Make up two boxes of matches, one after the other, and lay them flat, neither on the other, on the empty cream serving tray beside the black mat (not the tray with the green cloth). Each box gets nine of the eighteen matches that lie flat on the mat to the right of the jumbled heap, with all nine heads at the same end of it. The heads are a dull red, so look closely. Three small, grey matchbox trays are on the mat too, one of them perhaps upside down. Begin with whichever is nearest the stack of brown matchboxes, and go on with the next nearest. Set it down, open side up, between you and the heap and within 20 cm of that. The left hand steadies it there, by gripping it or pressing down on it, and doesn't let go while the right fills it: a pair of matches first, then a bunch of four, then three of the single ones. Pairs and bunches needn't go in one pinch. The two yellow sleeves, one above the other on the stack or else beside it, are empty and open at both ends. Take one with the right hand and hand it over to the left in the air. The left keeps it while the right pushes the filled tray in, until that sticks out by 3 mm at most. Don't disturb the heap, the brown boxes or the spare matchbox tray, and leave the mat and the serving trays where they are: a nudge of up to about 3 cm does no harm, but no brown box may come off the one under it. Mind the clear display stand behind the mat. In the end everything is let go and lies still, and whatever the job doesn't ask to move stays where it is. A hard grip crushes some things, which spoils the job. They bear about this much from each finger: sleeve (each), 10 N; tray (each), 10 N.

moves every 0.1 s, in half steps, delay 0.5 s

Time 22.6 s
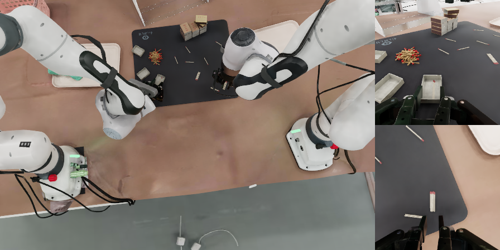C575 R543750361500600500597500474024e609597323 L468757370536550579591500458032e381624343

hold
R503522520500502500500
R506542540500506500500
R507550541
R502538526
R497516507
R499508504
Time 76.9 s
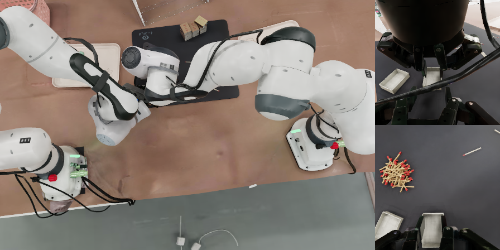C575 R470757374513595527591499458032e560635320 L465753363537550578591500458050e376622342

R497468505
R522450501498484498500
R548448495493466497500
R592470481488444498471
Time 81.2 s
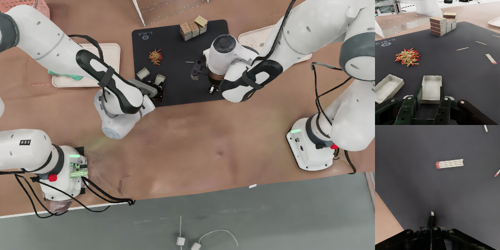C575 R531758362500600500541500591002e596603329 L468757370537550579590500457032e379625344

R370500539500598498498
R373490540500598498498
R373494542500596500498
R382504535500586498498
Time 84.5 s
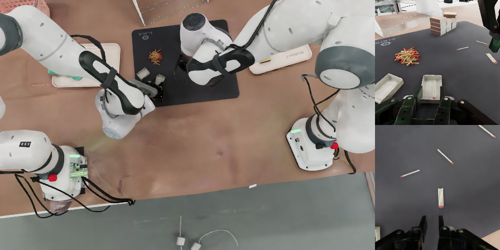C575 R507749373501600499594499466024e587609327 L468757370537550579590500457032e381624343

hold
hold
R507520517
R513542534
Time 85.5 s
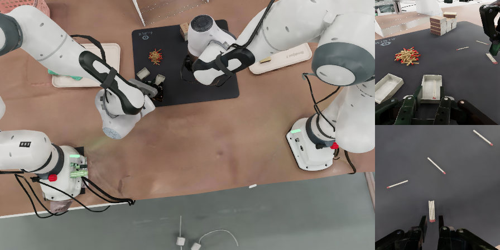C575 R513756377500600500594500466024e586610330 L468757370537550579590500457032e381624343

R498502500500500500477
R498500500500500500477
R498500500500500500481
R498500500500500500491
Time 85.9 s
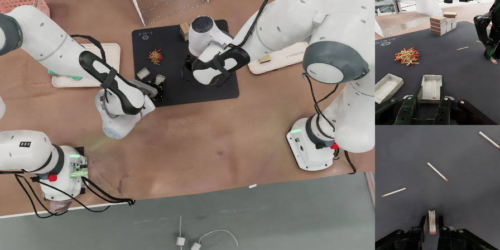C575 R513760379500600500594500466024e583612332 L468757370537550579590500457032e381624343

R498484500500500500495
R498468500500500500495
R484446501500500500495
R468436503502502498495
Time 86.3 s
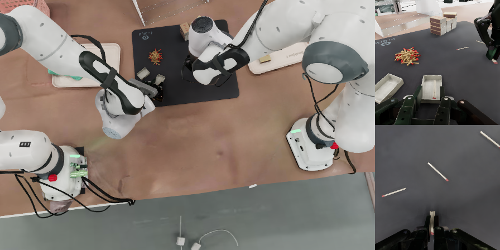C575 R513760379500600500594500466010e583612332 L468757370537550579590500457032e381624343

R426458504502506498495
R396482506500510498495
R378502509500510498495
R376500511500510498495
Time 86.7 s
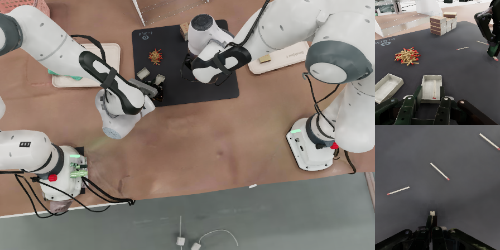C575 R512756379500600500594500466005e584611331 L468757370537550579590500457032e381624343

R390496507500508500495
R403500503500508500495
R443512501
R471512498
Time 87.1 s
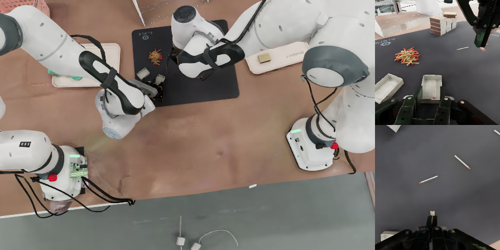C575 R499748379500600500593500463005e582612330 L468757370537550579590500457032e381624343

R496506499
hold
hold
hold
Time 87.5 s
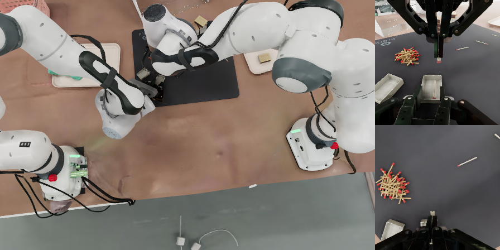C575 R475749380500600500590500457005e570625332 L468757370537550579590500457032e381624343

R489514481
R480528463
R477532459
R483524472
R493508491
R497502496
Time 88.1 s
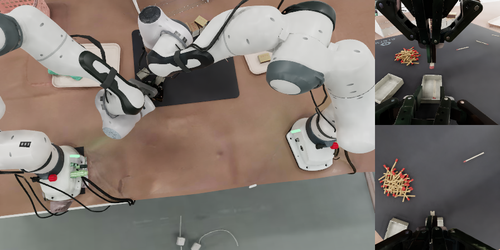C575 R473750380500600500590500456005e567628332 L468757370537550579590500457032e381624343

R498502498500500500514
R500500500500500500507
R501486504500502500505
R503470508
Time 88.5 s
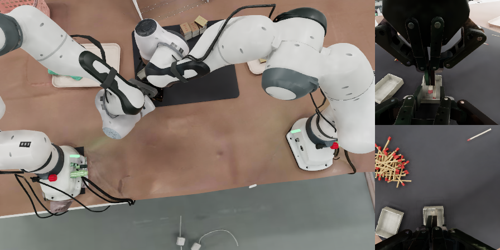C575 R469755373500600500590500456005e565631330 L468757370537550579590500457032e381624343

R524458523500522498500
R544460538500542498500
R569480552500568500500
R578496557500586500500
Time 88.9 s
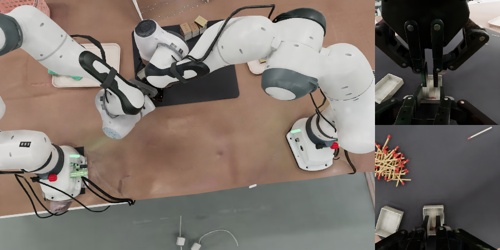C575 R469755373500600500590500456013e565631330 L468757370537550579590500457032e381624343

R582504560502592500500
R578500559502592500500
R568502548502578500500
R561508541502566500500
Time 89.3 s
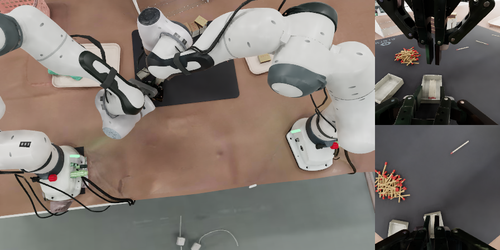C575 R475748379500600499577499436011e569626330 L468757370537550579590500457032e381624343

R532514523502538500500
R511516508500514500500
R498508498
hold
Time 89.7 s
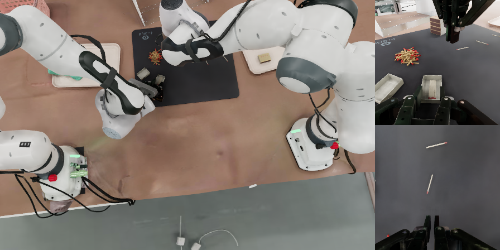C575 R491748392500600499520499402011e573621330 L468757370537550579590500457032e381624343

hold
hold
hold
hold
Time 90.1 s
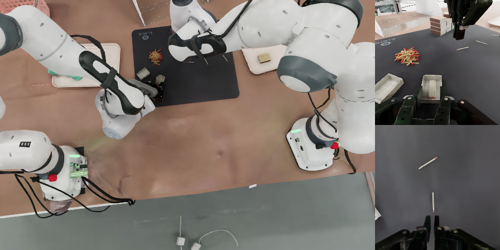C575 R497751396500600499495499400011e574620330 L468757370537550579590500457032e381624343

R520520499
R540542498
R536548498
R518536499
R502516498
R500510500
R498506500
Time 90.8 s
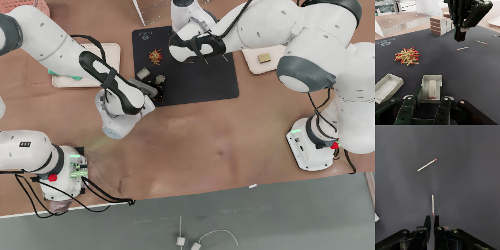C575 R498752396501600499495499400011e573621331 L468757370537550579590500457032e381624343

R498504500
R498502500502500500489
R498502500500500500489
R498482500500500500492
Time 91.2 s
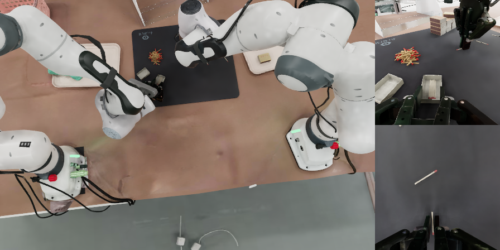C575 R504760396501600500495500400011e573621331 L468757370537550579590500457032e381624343

R500464502
R487442492500482500500
R473438480500464500500
R444462466500436500500
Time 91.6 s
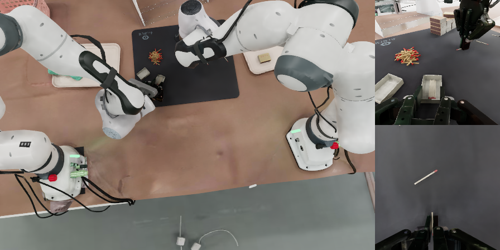C575 R504760396501600500495500400008e573622332 L468757370537550579590500457032e381624343

R425486459500414498500
R412502457500408498500
R413500459500406500500
R423498463500416500500
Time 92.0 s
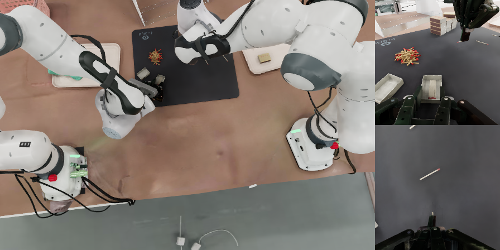C575 R503753396500600500500500400001e575619331 L468757370537550579590500457032e381624343

R432502468500428500500
R456512481500458498500
R474516490498484500500
R494508501
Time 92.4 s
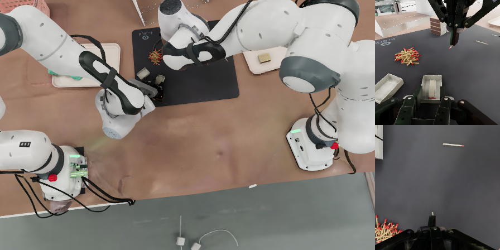C575 R489748387501600500556500417001e574620330 L468757370537550579590500457032e381624343

hold
hold
hold
hold
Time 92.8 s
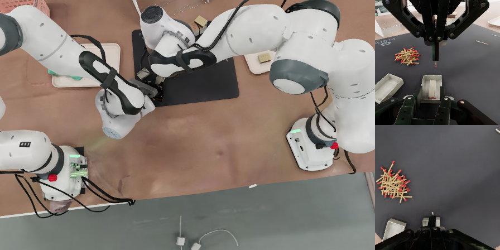C575 R474749380500600500589500455001e569626332 L468757370537550579590500457032e381624343

hold
hold
R491514481
R482528464
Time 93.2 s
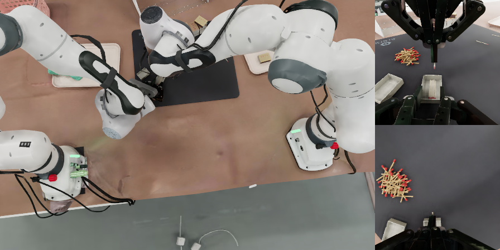C575 R474750380500600500590500456001e568627332 L468757370537550579590500457032e381624343

R480532461
R483526472
R492510489
R495504495
R498502498502502500514
R498502500502502500506
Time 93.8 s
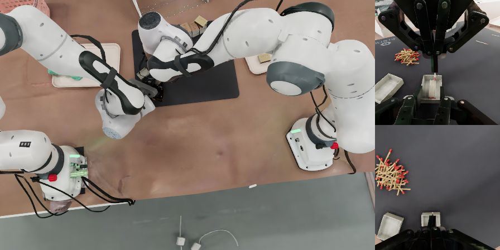C575 R472753375500600499590500457001e567628332 L468757370537550579590500457032e381624343

R501486506
R504472510500500500495
R533460519500486498500
R563462527500472498500
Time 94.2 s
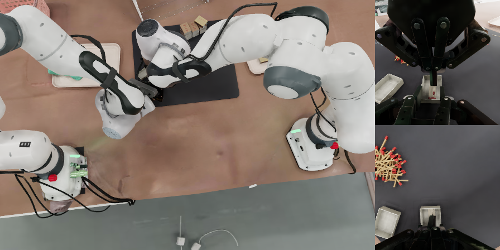C575 R470755372500600500590500457001e566630331 L468757370537550579590500457032e381624343

R599480535500458500508
R615496537500448502508
R625506537500444502505
R621502538500444502500
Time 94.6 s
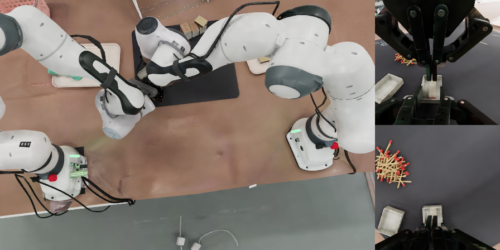C575 R471752373500600500591500458006e568628331 L468757370537550579590500457032e381624343

R619498536500444500500
R619498536500444500500
R604506532500452502500
R589512528500458502500
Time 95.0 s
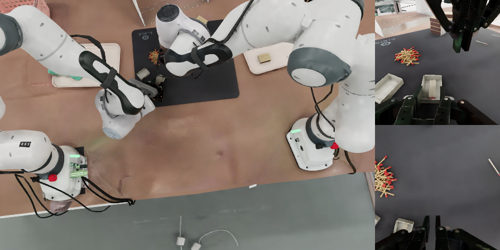C575 R491748381501600500599499490015e578617333 L468757370537550579590500457032e381624343

R549516513500476500500
R519516503500492500500
R497508496
R500506500
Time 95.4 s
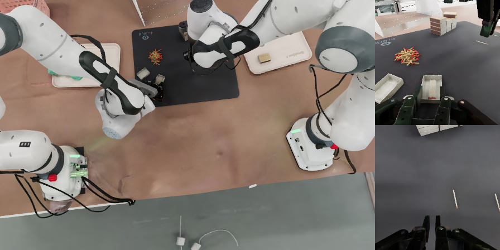C575 R513748388501600500596499527015e590609335 L468757370537550579590500457032e381624343

hold
hold
hold
hold
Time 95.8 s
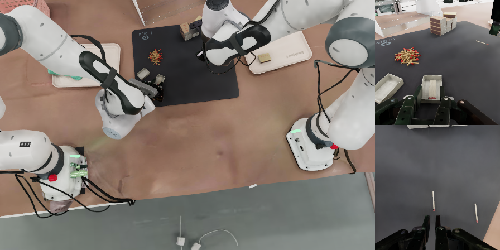C575 R525751392500600500589500545015e595607337 L468757370537550579590500457032e381624343

R491522518
R481542535
R480548538
R486536525
R493512505
R496506501
R498504498
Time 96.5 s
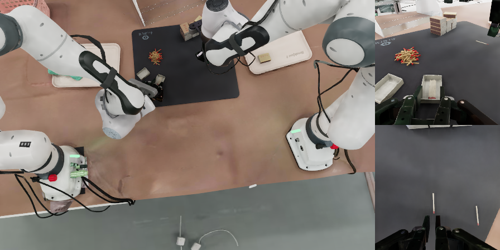C575 R524753393500600500589500545015e593608338 L468757370537550579590500457032e381624343

hold
R498502498500502500485
R498502498500502500485
R498480500500502500489
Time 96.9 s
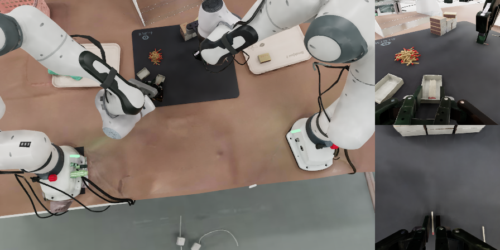C575 R522760398501600500589499545015e588614343 L468757370537550579590500457032e381624343

R500458500
R472438488498516500500
R443438474498532500500
R396466460500552498500
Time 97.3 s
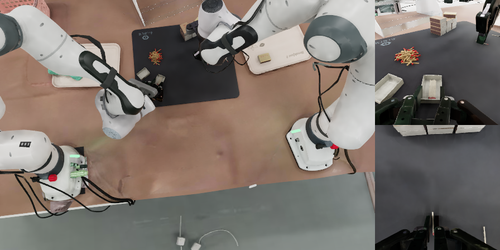C575 R522760398500600500589499545011e588614343 L468757370537550579590500457032e381624343

R373490455500566498500
R361502455500570498500
R364498459500570498500
R377492463500566498500
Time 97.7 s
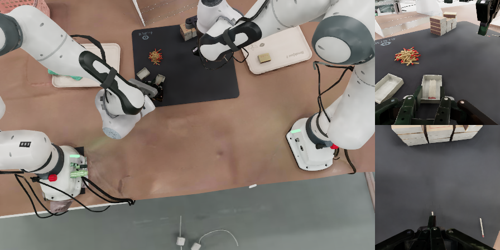C575 R520753398500600500592500540001e591611341 L468757370537550579590500457032e381624343

R383498462500560498500
R428510477500534498500
R464514489500512498500
R494506499
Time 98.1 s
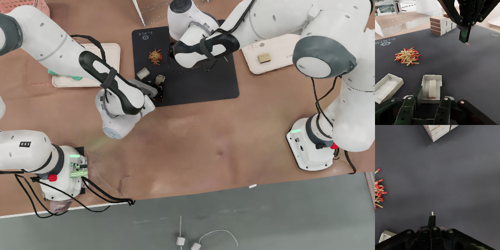C575 R492749387499600500599501490001e579618336 L468757370537550579590500457032e381624343

R496498499
R497496496
hold
hold
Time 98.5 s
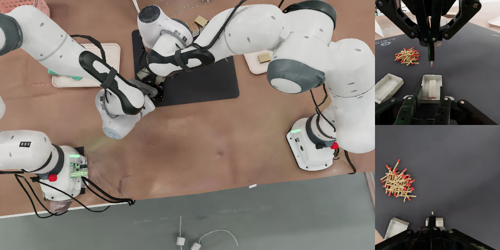C575 R473749381501600501591500458001e568628333 L468757370537550579590500457032e381624343

hold
R491512479
R482526462
R479532459
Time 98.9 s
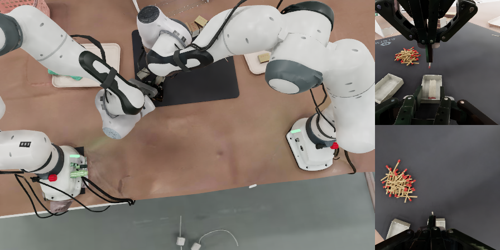C575 R472750381501600500590500457001e567629333 L468757370537550579590500457032e381624343

R482526473
R493510491
R495504497
R498502498500502502514
R498502498500502502506
R503484504
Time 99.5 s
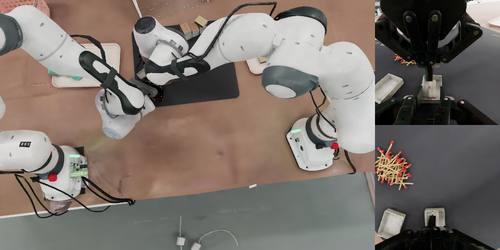C575 R469755374501600500590499457001e565631331 L468757370537550579590500457032e381624343

R507466509500498500495
R548456521500484500508
R586464529500470498508
R621486536500460500505
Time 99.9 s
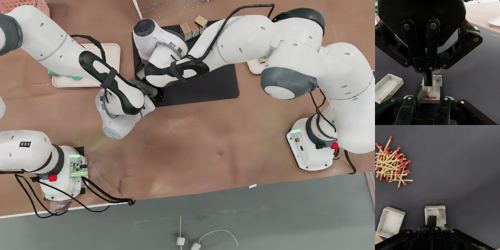C575 R468756373500600500590500456007e565631331 L468757370537550579590500457032e381624343

R631496534500452502500
R637504533500450502500
R637500533500452502500
R635498533500452502500
